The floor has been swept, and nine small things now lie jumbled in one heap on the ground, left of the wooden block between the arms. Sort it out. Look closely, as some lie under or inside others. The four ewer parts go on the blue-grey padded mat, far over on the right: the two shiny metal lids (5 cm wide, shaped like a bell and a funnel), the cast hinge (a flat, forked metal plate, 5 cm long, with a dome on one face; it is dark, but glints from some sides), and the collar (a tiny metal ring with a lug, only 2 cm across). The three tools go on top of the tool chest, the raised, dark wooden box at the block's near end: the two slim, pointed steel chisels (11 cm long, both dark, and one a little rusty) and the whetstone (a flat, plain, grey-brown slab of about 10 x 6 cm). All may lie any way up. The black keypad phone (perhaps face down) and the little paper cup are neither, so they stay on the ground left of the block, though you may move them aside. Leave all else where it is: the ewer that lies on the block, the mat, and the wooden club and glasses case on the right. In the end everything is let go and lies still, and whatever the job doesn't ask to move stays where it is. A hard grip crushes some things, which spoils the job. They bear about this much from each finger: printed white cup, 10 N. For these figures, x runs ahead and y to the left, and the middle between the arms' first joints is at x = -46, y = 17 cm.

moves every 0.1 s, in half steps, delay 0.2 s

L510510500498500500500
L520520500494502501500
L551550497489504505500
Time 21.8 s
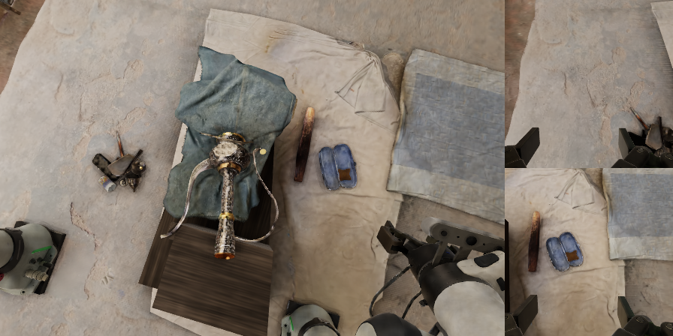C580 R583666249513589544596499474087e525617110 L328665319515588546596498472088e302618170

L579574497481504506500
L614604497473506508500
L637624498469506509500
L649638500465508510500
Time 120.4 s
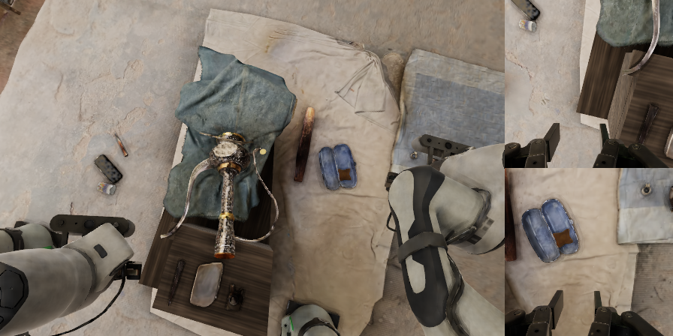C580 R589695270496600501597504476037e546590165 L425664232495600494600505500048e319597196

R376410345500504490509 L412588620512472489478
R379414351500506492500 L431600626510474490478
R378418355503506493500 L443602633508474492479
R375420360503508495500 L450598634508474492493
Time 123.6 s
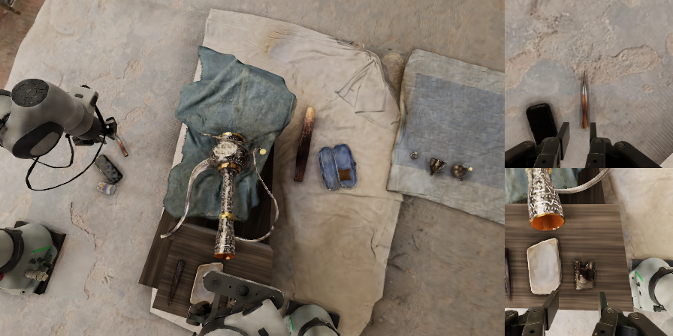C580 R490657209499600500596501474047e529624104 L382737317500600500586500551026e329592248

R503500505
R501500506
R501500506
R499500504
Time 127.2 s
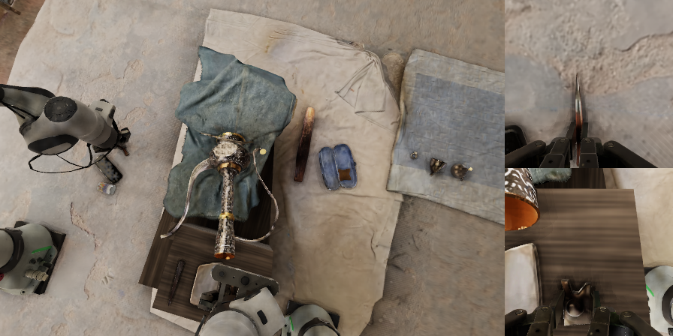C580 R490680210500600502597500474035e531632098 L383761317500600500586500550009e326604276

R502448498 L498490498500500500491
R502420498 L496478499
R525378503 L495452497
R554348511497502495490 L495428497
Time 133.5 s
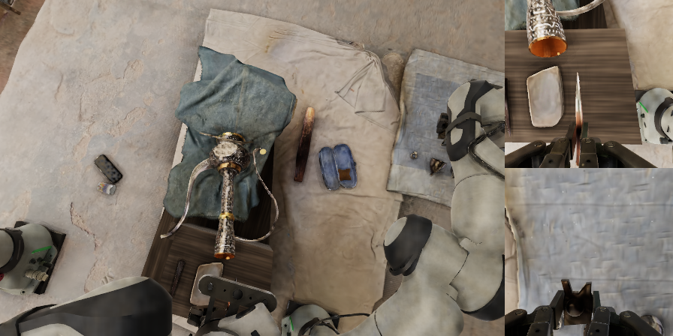C580 R657740326499600499597501474035e588643233 L487662208500600500597501474009e373618203

R501502504
R503502503 L499500496
R503502503
R503502503
R503502503
R503502503
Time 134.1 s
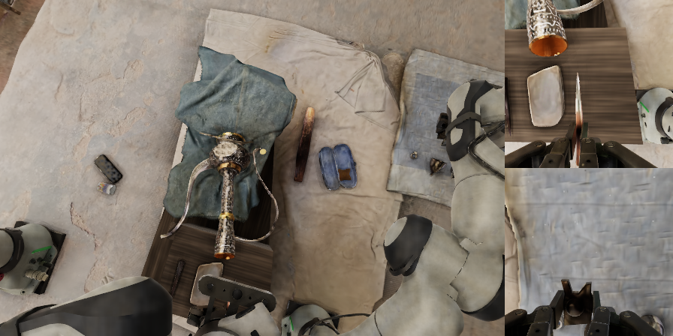C580 R657740326499600499597501474035e587642233 L487662207499600500597501474009e373618203

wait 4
R500514502 L502510502
R500526502 L502522502
R500546502 L502542502
R502562502 L500558502
R502566502 L499560504
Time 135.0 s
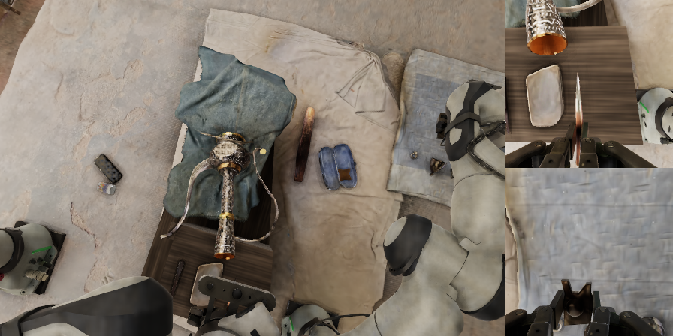C580 R657742326500600500597500474035e588643233 L487665207500600500597500475009e372618202

R503562503 L497556507
R501550504 L498544509
R501540506 L498534511
R504528507 L500526510502506498491
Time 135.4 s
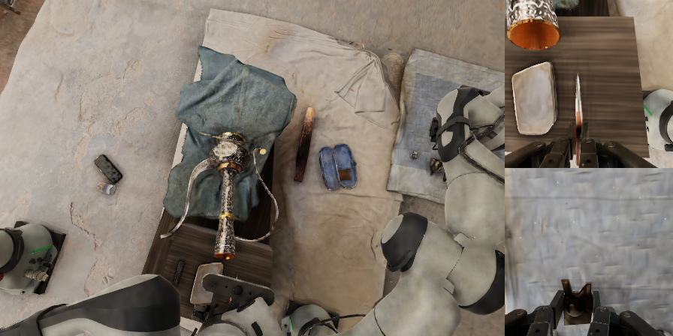C580 R657752325500600499597500474035e588647234 L487674206499600499597501477009e371618200

R504522507 L500520510502506498491
R504518507 L500516510502506500491
R504516509 L500512508502506500491
R506514509 L502508508502508500491
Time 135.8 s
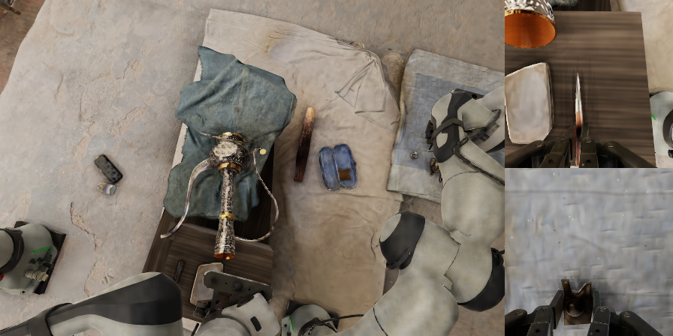C580 R657756325500600499597500474035e588649235 L487678207499600499597501477009e370618198

R506514509 L504506507502508498491
R506510509 L504504507502506498491
R506508509 L504502507502506498491
R506506509 L502500508502506498491
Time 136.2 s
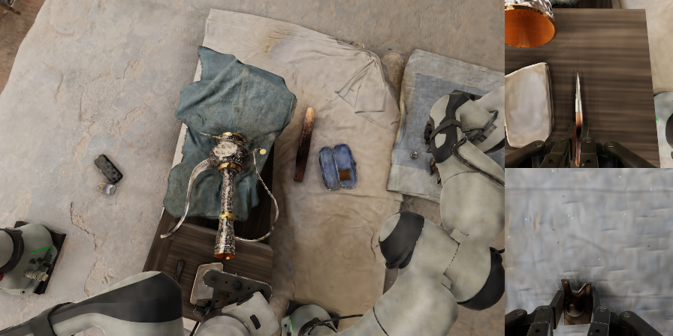C580 R656757325500600499597500474035e588650235 L487679207499600499597501477009e370618198

R506504509 L504498507502506500491
R506504509502502502515 L502498508502506500514
R506504509502502502515 L503498505502506500513
R506504509502502502515 L503498503502504500513
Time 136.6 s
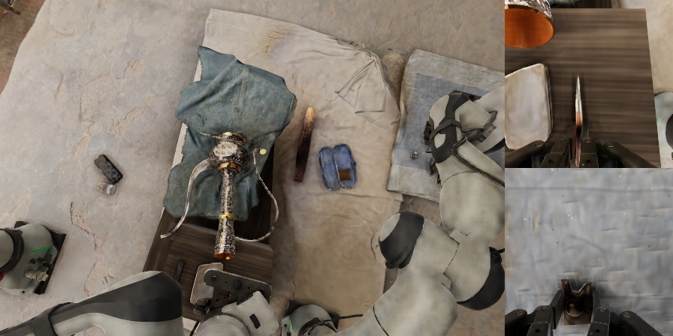C580 R656757325500600499597500474035e589650235 L487680207500600500597500476009e369618197

R504504507502502502509 L502500502
R503494503 L502490500
R500484502 L502480500
R497460497 L502464502
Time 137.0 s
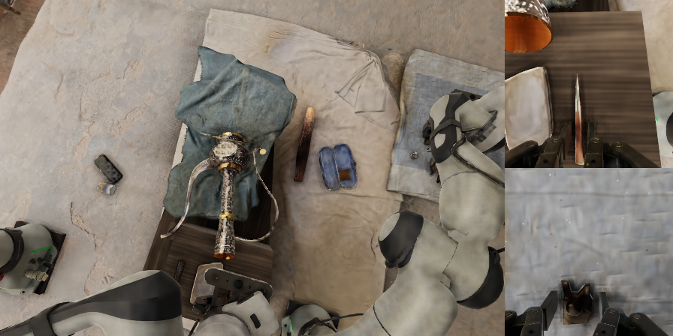C580 R657758326500600500597500474049e589651235 L487679208500600500597500474022e369618198

R492442492 L500452500
R485410481498500502537 L498432500
R481382467497500503537 L498418502
R478370458495500503535 L501406504500498502540
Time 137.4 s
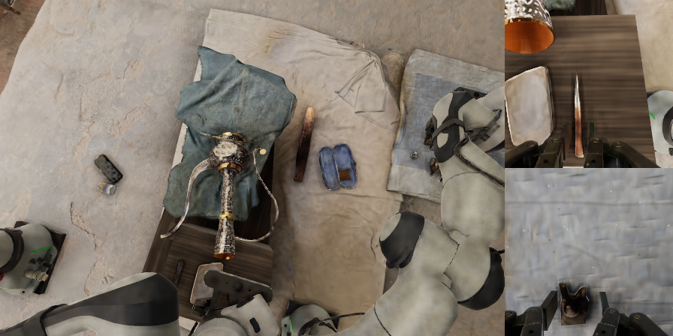C580 R659753328501600502596499474051e589649234 L487674207501600500596499473022e370617199

R474372448495500503522 L501400506500496502540
R476402448493500504508 L503408505502494502540
R478432447493498504500 L504420501500494502540
R479466453492498502500 L507444496500494502540
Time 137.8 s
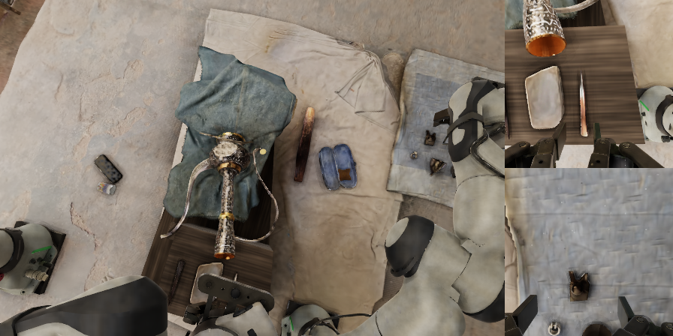C580 R658735327501600503596500473087e587640232 L486660208501600500596499472046e371617203

R483488461492498502500 L509464494500494502531
R484498465492498502500 L511486494500494502519
R487498468494498501500 L511502494501494504507
R487496470494498501500 L511512494501494504500
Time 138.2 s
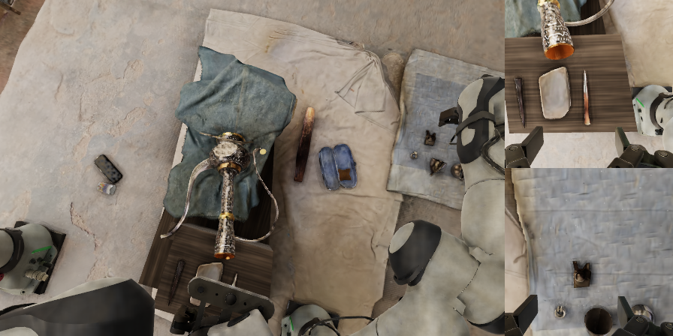C580 R657731325500600503596501473087e586635230 L486650209501600500596499472088e374617207

R488494472494498499500 L513514493
R488494474494498499500 L511514494
R489496478 L510512492e520520506
R490502484 L509508494
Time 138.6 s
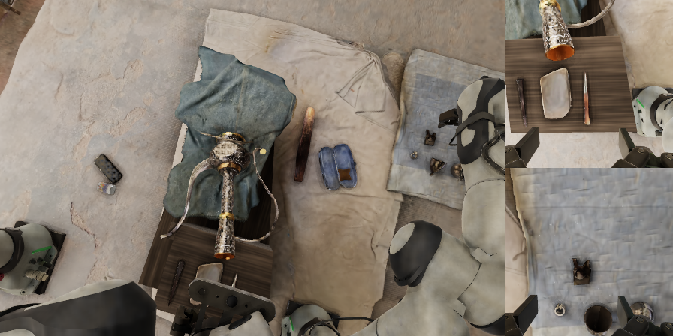C580 R657730323500600501596500473087e586634230 L486651208500600501596500473088e376619209

R494506489 L507502496
R497506495 L504496499
R500506500 L500492498
R503502503 L498492498
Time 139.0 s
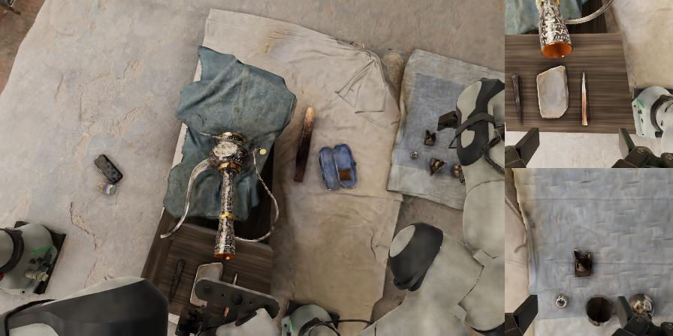C580 R655730321500600499596500473087e585632229 L488653208499600500597501475088e378621210

R505500505 L498494500
R505500505
R503500505
R503500505
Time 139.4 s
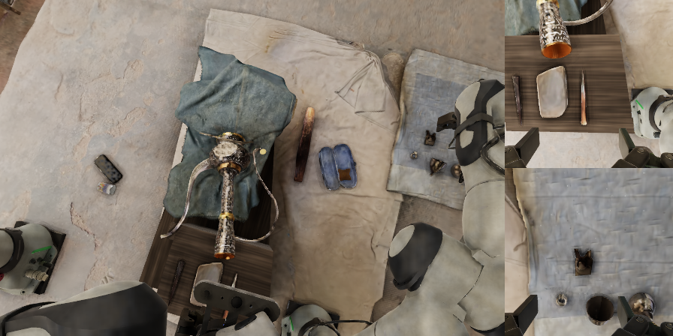C580 R655730321500600499596500473087e585632229 L488652208500600501597501475088e379622210

R503500505
R503500505
R503500505
R503500505
R503502503
R503504503
R502504502
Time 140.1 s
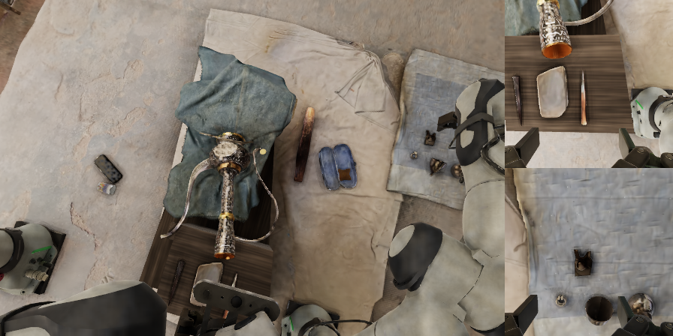C580 R656730321500600499596500474087e585632229 L488652208500600501597500475088e379621210

R502504502
R502504502
hold
hold
hold
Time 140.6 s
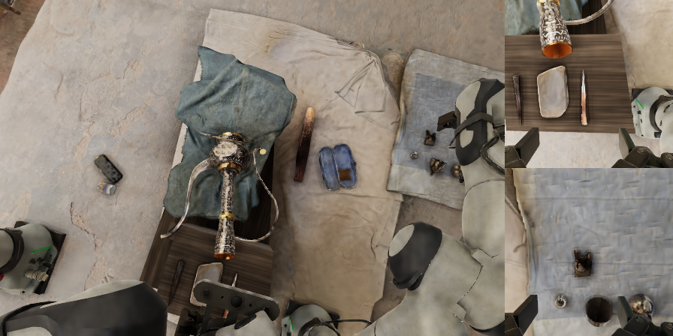C580 R656730321500600499596500474087e585632229 L487652208499600500597501475088e379621210

hold
hold
hold
hold
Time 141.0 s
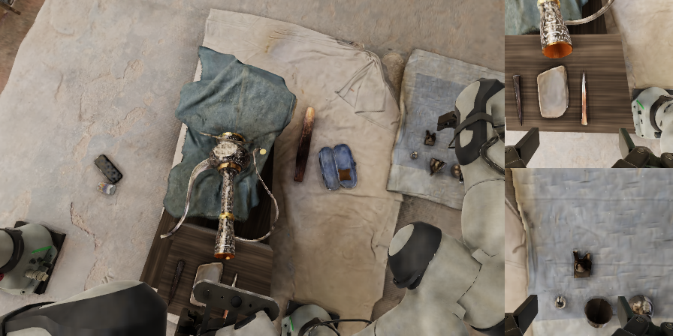C580 R656730322500600499596499474087e585633230 L487652208499600501597501475088e379621210

hold
hold
hold
hold
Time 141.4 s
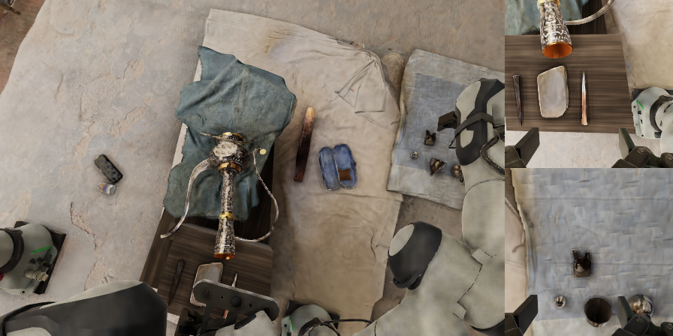C580 R656730321500600499596500474087e585633230 L487652208499600501597501475088e379621210

hold
hold
hold
hold
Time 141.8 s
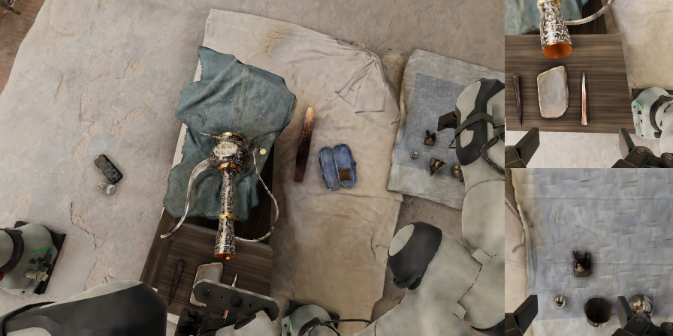C580 R656730321500600499596500474087e585633230 L487652208499600501597501475088e379621210

hold
hold
hold
hold
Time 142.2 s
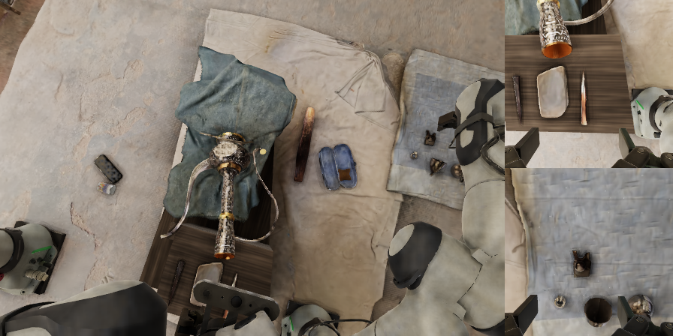C580 R656730321500600499596500474087e585633230 L487652208499600501597501475088e379621210

done
